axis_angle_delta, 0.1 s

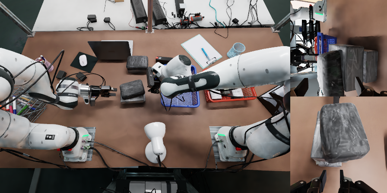R 319 19 135, -3 47 -88, 100 9 1, 30. L 299 252 121, 5 -94 -33, -4 33 -94, 88. Camera -11 34 933, 32 2 -95, 0 -100 -2

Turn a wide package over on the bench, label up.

right position: 3.0 0.0 -1.2; rotation: 0.00 0.14 0.99 6.5; gripper: 3.0
left position: -0.2 -2.1 -0.7; rotation: 0.56 -0.57 0.61 1.5; gripper: 8.9
